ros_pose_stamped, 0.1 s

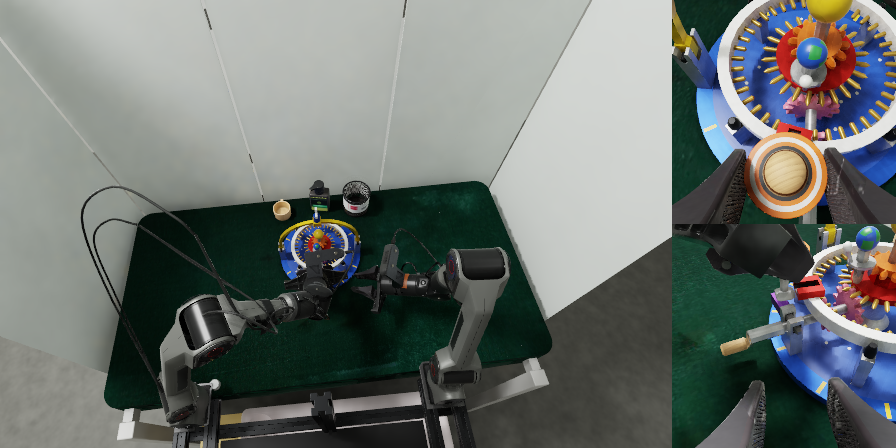R 261 -123 92, 30 85 -43, 94 -33 0, 35. L 299 -5 114, 69 8 -72, 10 -99 -1, 42. Camera -141 -42 1051, 53 -3 -85, -8 -100 -1
right_pose: {position: {x: 0.2615, y: -0.1230, z: 0.0920}, orientation: {x: -0.691, y: -0.488, z: -0.435, w: 0.307}}
right_gripper: {position: 0.0346}
left_pose: {position: {x: 0.2989, y: -0.0048, z: 0.1143}, orientation: {x: -0.926, y: -0.045, z: -0.375, w: 0.022}}
left_gripper: {position: 0.0422}

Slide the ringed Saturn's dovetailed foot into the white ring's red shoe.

right_pose: {position: {x: 0.2615, y: -0.1230, z: 0.0920}, orientation: {x: -0.690, y: -0.489, z: -0.436, w: 0.307}}
right_gripper: {position: 0.0363}
left_pose: {position: {x: 0.2970, y: -0.0032, z: 0.1158}, orientation: {x: -0.923, y: -0.044, z: -0.380, w: 0.031}}
left_gripper: {position: 0.0321}
